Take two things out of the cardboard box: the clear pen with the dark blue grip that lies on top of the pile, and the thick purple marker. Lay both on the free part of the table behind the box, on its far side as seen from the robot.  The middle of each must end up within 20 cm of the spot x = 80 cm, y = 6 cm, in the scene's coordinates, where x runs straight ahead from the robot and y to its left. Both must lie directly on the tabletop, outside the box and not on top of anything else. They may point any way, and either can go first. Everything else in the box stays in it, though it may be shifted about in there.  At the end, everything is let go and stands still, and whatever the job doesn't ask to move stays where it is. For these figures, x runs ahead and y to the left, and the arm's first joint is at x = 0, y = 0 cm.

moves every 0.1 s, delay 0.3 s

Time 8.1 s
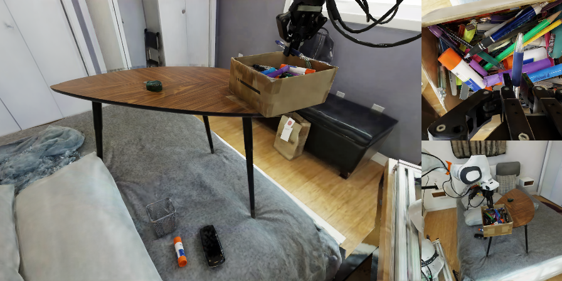C537 R555535399495598518404500471011e644447308

R448503519498487499490
R459504516499491499490
R458504517499490499490
R457503517499489499490
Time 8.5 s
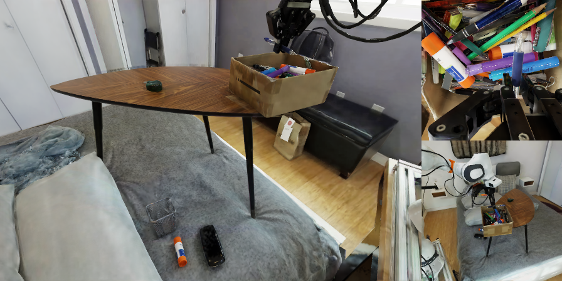C537 R544534401493598517408500461011e639446313

R452501517499488499490
R460502514499490499490
R458502514499490499490
R456502515499489499490
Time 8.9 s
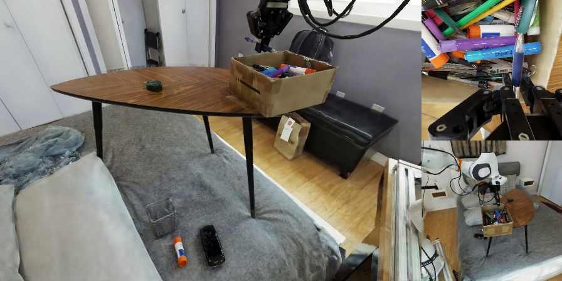C537 R533534405491598516413500451011e631447321

R452501517499488499490
R460501515499491499490
R459503516498490499490
R456503517499489499490
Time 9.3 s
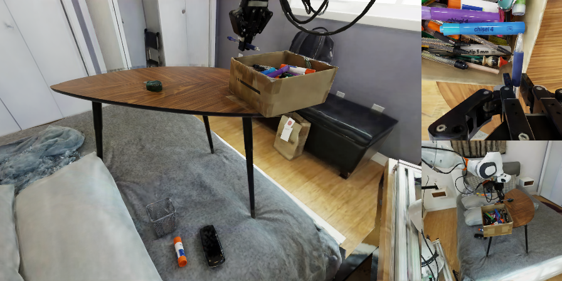C537 R522534409490598514419500442011e623449328

R451503518499488499490
R459503515499491499490
R458507516499490499490
R457511518499489499490
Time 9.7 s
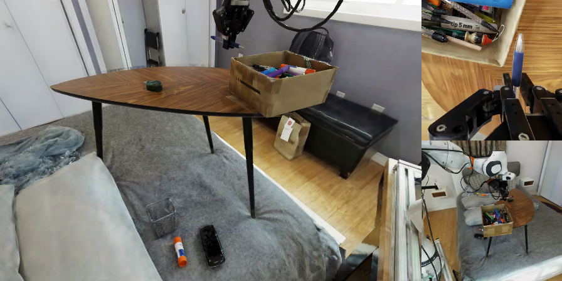C537 R510534412489599512426500433011e615453335

R454514520499488499490
R462512517500491499490
R463520518500493499490
R465526518501494499490
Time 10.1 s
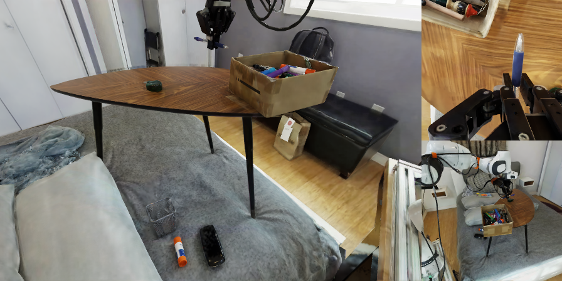C537 R499536415489599509433500425011e606458342

R464532519501494499490
R472526517501496499490
R477531516502498499490
R481535516
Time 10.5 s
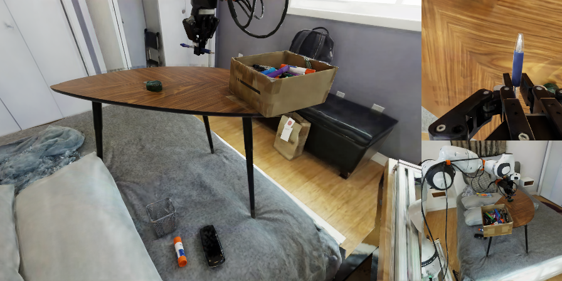C537 R490543418488599507439498421011e599465348

R483537515503499500490
R485530514504500500490
R487528514504500501490
R490524514504500501490
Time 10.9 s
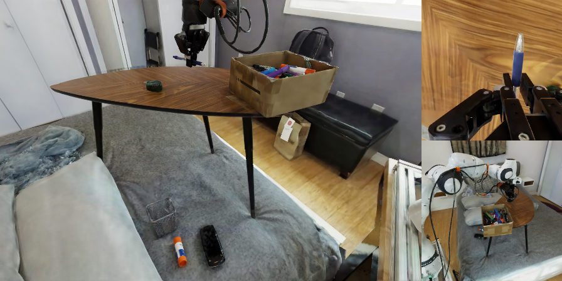C537 R485553419490599505440498420011e593472352

R491521514505500502490
R493518513505500501490
R494516512505500501490
R495511511505500501490
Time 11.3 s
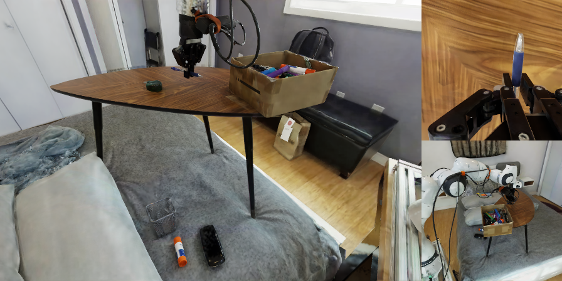C537 R482561420490599504441497420011e590476354

R495509511505500501490
R496509511505501501490
R496510511505501501490
R496511511504501501490
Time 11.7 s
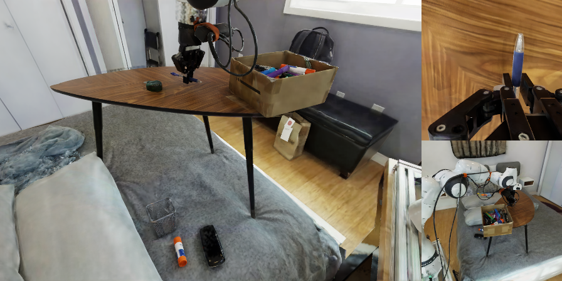C537 R482565420490599504441498419011e589478355

R497510511504501501490
R497508511505501501490
R497505511505501502490
R497503511505501502490
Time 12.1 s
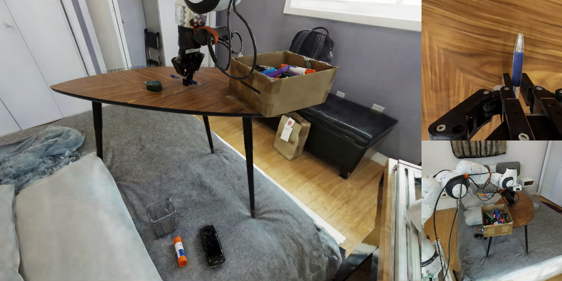C537 R481567420490599504441497419011e588478355

R498503510505501501490
R498503509504501501515
R499504509504501501515
R499504507504501501515
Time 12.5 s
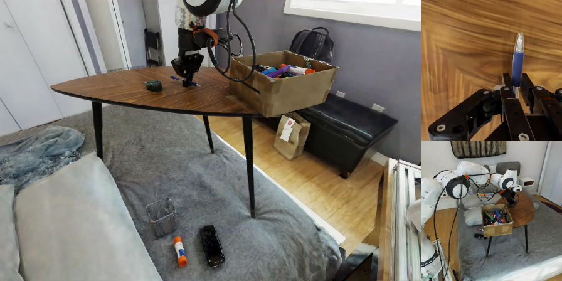C537 R481568421489599505441497419011e588479355

R500503505502501500506
R501502501
R501502500
R501502499
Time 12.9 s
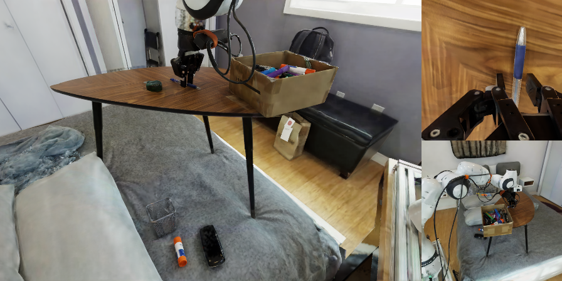C537 R480568423488599508441500419026e588479356

R501502499
R501502499
R501502499
R501502499
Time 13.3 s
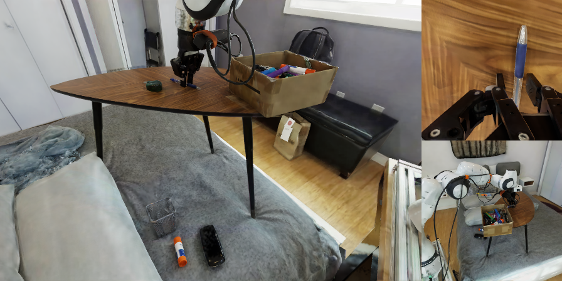C537 R480568423489599508440500420026e588479355

R501502499
R501502499
R501502499
R501502499
R502488499
R504474498
R505452497501495499500
R507430495501490499500
R510413494502482498500
R509428494501484499500
R510430493501481498500
R525441490500477498500
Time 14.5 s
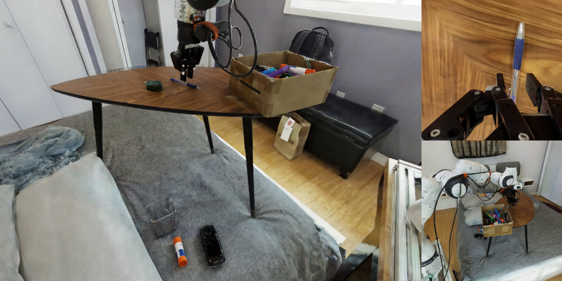C537 R481557423489599509446502416026e590476354

R541445488500473497500
R552458488499474497500
R559471484498477497500
R561482480497479497500
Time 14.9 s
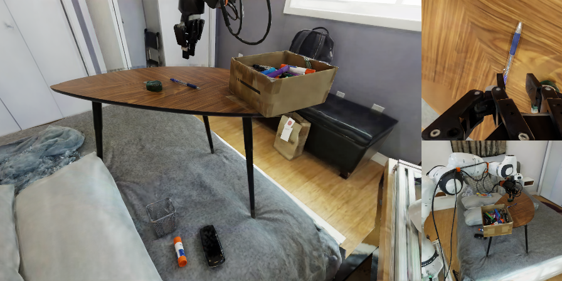C537 R485541422489599510463505407026e595470351

R548489478496484498500
R546492478496484499500
R545494478497484500500
R548495479497482501500
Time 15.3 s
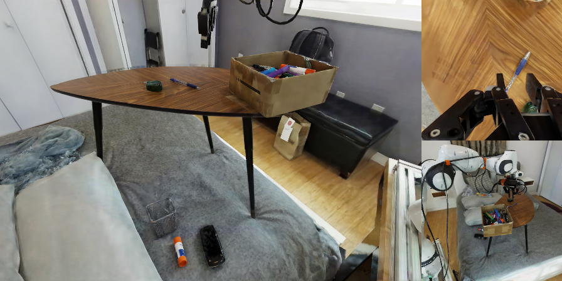C537 R501536422493599508482507402026e603462347

R539493482498485502500
R540493482498485502500
R541493482498484502500
R544494482498482502500
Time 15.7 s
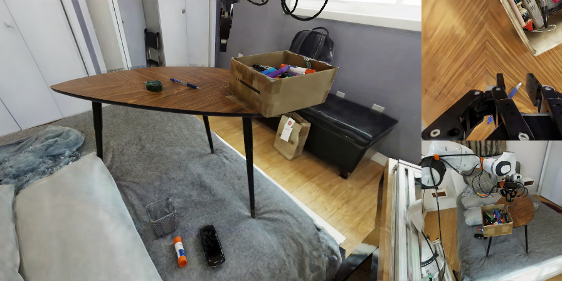C537 R514538419496600505496505400026e611457343

R536493484499485503500
R538493485499485503500
R539493484499484502500
R543494484499483502500
